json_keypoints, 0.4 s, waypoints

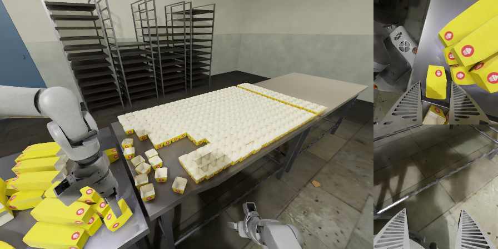R 421 -235 -224, 48 0 -88, -2 -100 -1, 119. L 338 301 96, 0 0 -100, 64 77 -1, 68. Base. Camera 42 27 631, 84 1 -54, 0 -100 -2
{"right": {"points": [364.2, -234.6, -118.4, 422.4, -165.1, -223.3, 420.1, -303.9, -224.6]}, "left": {"points": [338.6, 301.6, 215.6, 366.3, 334.9, 95.3, 310.2, 267.1, 95.8]}, "base": [0.0, 0.0, 0.000]}

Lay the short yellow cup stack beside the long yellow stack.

{"right": {"points": [364.0, -234.6, -118.8, 422.1, -165.1, -223.8, 419.9, -303.9, -225.0]}, "left": {"points": [335.0, 301.8, 205.6, 362.1, 334.8, 85.2, 306.4, 267.2, 86.0]}, "base": [-0.3, 0.0, 0.001]}
